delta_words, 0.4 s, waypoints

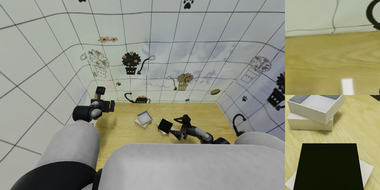R 197 601 305, -78 39 49, 54 0 84, 88. L -226 507 406, 8 67 74, 99 -1 -10, 89. Base. Camera 686, 0 72 69, 100 0 0

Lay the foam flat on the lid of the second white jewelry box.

R right 29 up 16 near 22 tipnear 1 tipright 1 open 2 L right 0 tipaway 0 B500500500
